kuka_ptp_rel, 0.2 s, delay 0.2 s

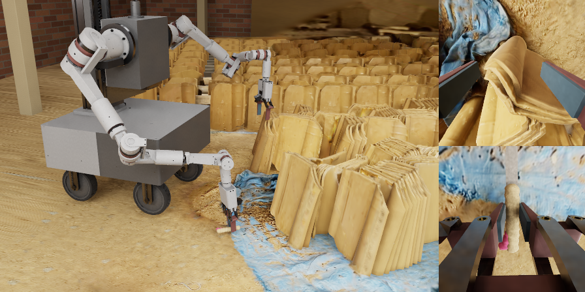R joints 136 -75 -144 -57 46 76 -12, 506 -208 44, 9 9 -99, 69 -73 0, 19. L joints -126 -47 141 -113 -56 101 82, 462 407 330, -4 0 -100, -70 71 2, 78. Camera 990 -1674 955, -32 88 -34, 94 34 0

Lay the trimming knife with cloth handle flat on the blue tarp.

R: PTP_REL {A1 4.52, A2 4.41, A3 -0.36, A4 8.04, A5 5.12, A6 -2.51, A7 0.63}
R: GRIP(0.0)
